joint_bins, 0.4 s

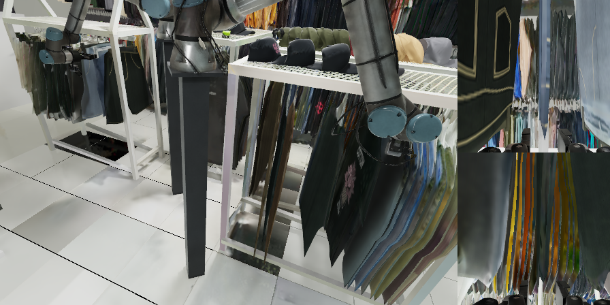R joints 41 -22 83 -120 -28 -124, 679 -564 -170, 51 76 -40, -83 56 0, 30. L joints 244 -16 73 -79 -164 159, -475 718 -166, 65 75 -10, -75 66 0, 30. Camera -152 -1201 197, 29 81 -51, 95 -29 7

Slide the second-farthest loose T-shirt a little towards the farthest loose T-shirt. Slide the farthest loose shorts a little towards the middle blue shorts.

117 104 171 136 121 98 88 134 135 80 186 128 144 87
